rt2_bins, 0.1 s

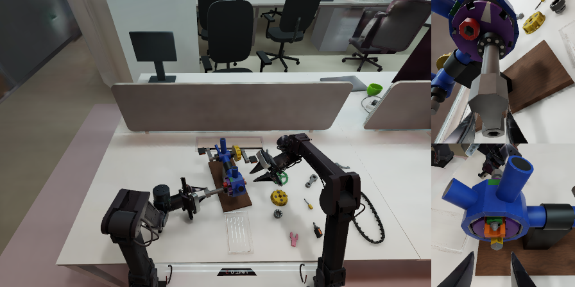R 353 -90 170, -21 83 -52, 97 26 1, 35. L 322 111 99, 43 -89 -18, -67 -18 -72, 27. Camera -120 72 890, 67 0 -74, -1 -100 0

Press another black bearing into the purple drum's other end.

0 128 128 128 128 128 128 151 128 127 128 128 128 128 173
